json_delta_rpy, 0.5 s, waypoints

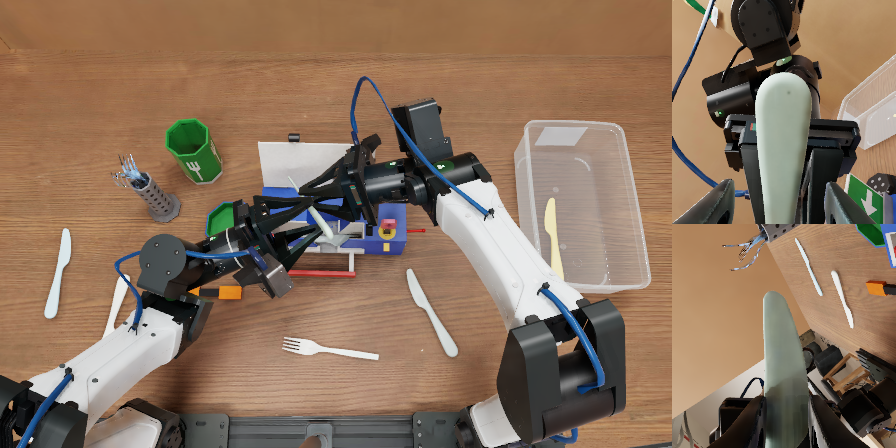R 330 10 235, -6 95 -30, -46 -30 -84, 21. L 285 6 268, 36 -92 13, -49 -31 -81, 44. Camera 53 -32 861, 35 1 -94, -1 -100 -1

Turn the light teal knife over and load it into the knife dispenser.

{"right": {"position": {"x": 0.2, "y": -0.3, "z": 0.0}, "grip": 0.16}, "left": {"position": {"x": 1.7, "y": -0.4, "z": -0.6}, "rotation": {"roll": 0.1, "pitch": 1.1, "yaw": -0.5}, "grip": 0.29}}
